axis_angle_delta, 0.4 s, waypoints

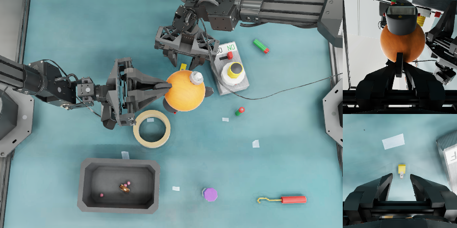R 143 -12 32, -21 5 -98, -26 -97 0, 33. L 40 46 144, 8 -100 -1, 97 8 -22, 10. Camera -151 35 781, 20 -2 -98, 0 -100 2

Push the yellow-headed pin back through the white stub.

right position: 0.3 -0.4 -1.5; rotation: 0.07 0.33 -0.94 0.4; gripper: 3.2
left position: 0.0 0.0 0.0; rotation: 0.04 0.71 0.71 0.1; gripper: 0.0
